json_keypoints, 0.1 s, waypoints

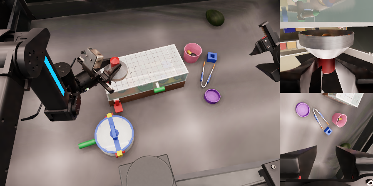R 289 -343 275, 54 2 -84, 78 35 52, 35. L 455 21 162, 49 -86 -13, 87 49 1, 30. Camera 32 38 713, 47 -11 -88, -24 -97 0
{"right": {"points": [223.4, -346.1, 375.5, 267.3, -353.0, 260.6, 310.3, -333.5, 289.1]}, "left": {"points": [395.5, 124.2, 178.0, 476.2, 33.2, 162.8, 432.8, 8.5, 162.1]}}

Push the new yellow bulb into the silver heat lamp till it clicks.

{"right": {"points": [222.1, -348.9, 375.9, 264.3, -357.7, 260.5, 308.0, -338.4, 288.3]}, "left": {"points": [396.0, 125.0, 168.5, 464.0, 26.8, 153.6, 446.7, 16.8, 153.4]}}
